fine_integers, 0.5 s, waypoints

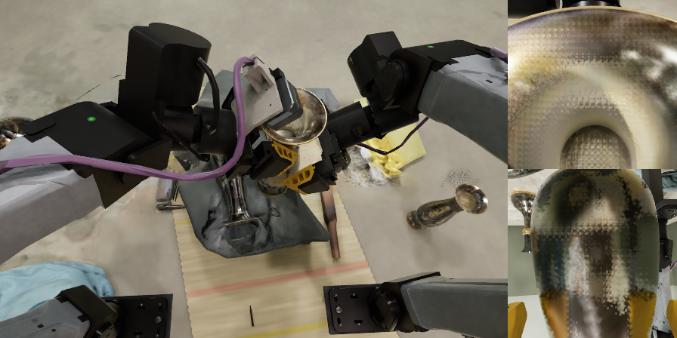R 242 -62 507, -13 85 -51, -99 -13 3, 92. L 241 -59 557, 12 -89 -44, -99 -14 2, 48. Camera 55 1 887, 39 -4 -92, -4 -100 2
24215,-6184,50689,-17017,15212,10066,9190,24068,-5858,55657,16678,-14282,10243,4806

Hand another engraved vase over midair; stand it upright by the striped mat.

24108,-6219,51009,-16952,15221,9918,9278,23970,-5818,55488,16652,-14307,10187,2835
